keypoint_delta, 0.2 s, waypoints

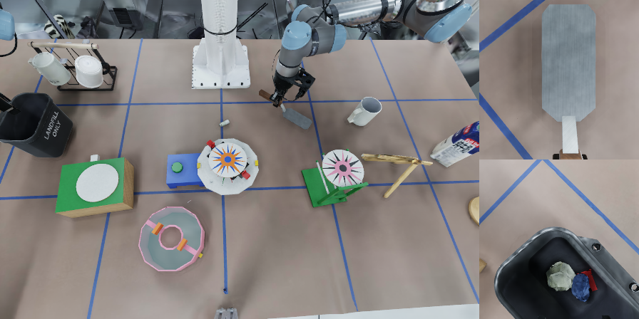R -680 607 444, 0 100 0, -74 0 67, 55. L 187 752 603, 0 100 0, -58 0 -82, 21. Camera 823, 4 91 42, 100 -4 0

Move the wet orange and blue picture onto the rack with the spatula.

R500500500504500497497500503 L495490480508500521493500478
